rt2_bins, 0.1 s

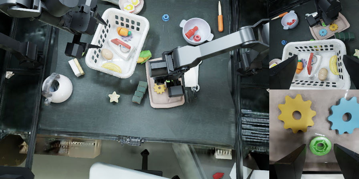R -59 -133 27, 0 0 -100, 99 17 0, 42. L 5 130 288, 1 -68 -73, -94 25 -24, 69. Camera -294 13 896, 20 1 -98, 3 -100 0

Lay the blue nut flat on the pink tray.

0 131 128 137 128 128 127 100 128 128 128 128 128 128 50
